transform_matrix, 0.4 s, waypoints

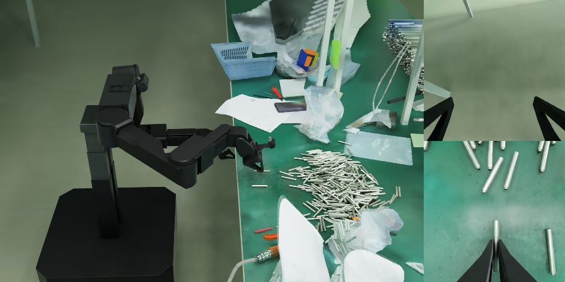R 664 -255 29, 50 -3 -87, -7 -100 0, 6. L 601 283 -261, 82 11 -56, 2 -99 -16, 99. Base. Camera 426 -1786 1212, 3 82 -56, 100 -3 0
right matrix: 0.863 -0.072 0.501 0.664 -0.062 -0.997 -0.035 -0.255 0.502 -0.001 -0.865 0.029; gripper: 0.006
left matrix: 0.572 0.021 0.820 0.601 -0.118 -0.987 0.108 0.283 0.811 -0.159 -0.562 -0.261; gripper: 0.099
base: 0.000 0.000 0.000

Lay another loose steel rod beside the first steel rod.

right matrix: 0.866 -0.053 0.497 0.655 -0.046 -0.999 -0.027 -0.260 0.498 0.001 -0.867 0.019; gripper: 0.000
